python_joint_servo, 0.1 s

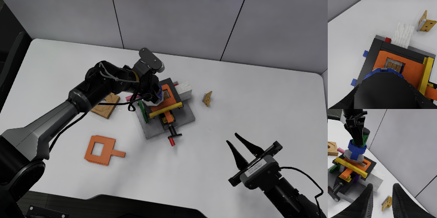R joints -11 66 -24 -78 -55 28, 290 -193 266, 73 65 -20, 67 -62 40, 19. L joints -29 113 -96 -7 46 15, 449 50 187, 40 -32 -86, -62 -78 0, 44. Camera 101 -46 870, 38 6 -92, 16 -99 0
right.servo_j([-0.191, 1.149, -0.418, -1.353, -0.954, 0.487])
right.gripper.move(0.019)
left.servo_j([-0.501, 1.970, -1.675, -0.120, 0.794, 0.255])
left.gripper.move(0.044)

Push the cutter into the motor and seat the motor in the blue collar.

right.gripper.move(0.018)
left.servo_j([-0.501, 1.986, -1.674, -0.120, 0.786, 0.255])
left.gripper.move(0.000)
